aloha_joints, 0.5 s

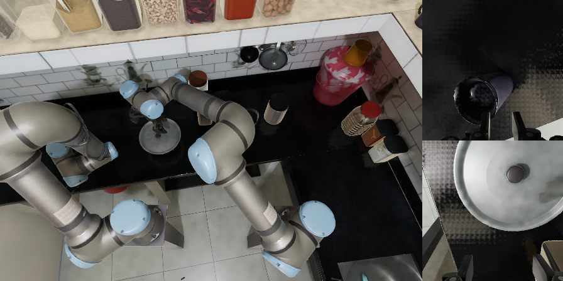R joints 135 -35 56 -98 -103 -47, 476 281 254, 1 -28 -96, 100 7 -1, 66. L joints 124 -56 135 -191 -76 62, 304 754 190, 18 38 -91, -39 -82 -42, 26. Camera -126 43 1276, 46 0 -89, 1 -100 0
[2.171, -0.975, 2.356, -3.338, -1.335, 1.083, 0.30, 2.357, -0.605, 0.976, -1.710, -1.789, -0.821, 0.75]

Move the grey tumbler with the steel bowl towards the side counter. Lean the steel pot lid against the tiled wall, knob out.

[2.183, -0.923, 2.334, -3.366, -1.337, 1.103, 0.30, 2.391, -0.330, 0.591, -1.650, -1.777, -0.900, 0.74]
